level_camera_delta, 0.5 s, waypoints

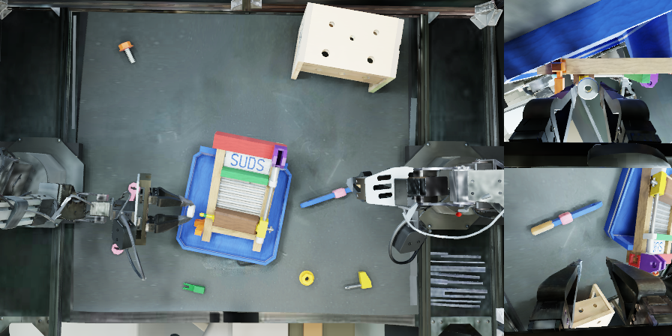R 224 701 7, -38 92 1, -92 -38 -7, 32. L -124 776 -54, 97 24 -8, 17 -38 91, 27. Camera 859, 2 100 5, 100 -2 0

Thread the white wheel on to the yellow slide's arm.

R500500500500500499499 L500508494499502502473
